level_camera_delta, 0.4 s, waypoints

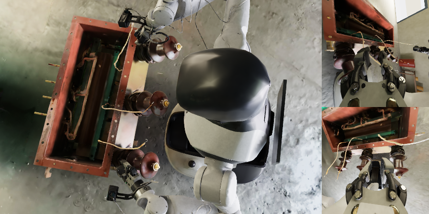R -101 1054 482, -51 86 -10, 26 26 93, 24. L -164 1115 -59, -59 44 68, 21 -73 65, 23. Camera 2134, 0 99 17, 100 0 0

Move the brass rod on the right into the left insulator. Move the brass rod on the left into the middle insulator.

R593548530468523487498 L579554479539478462499
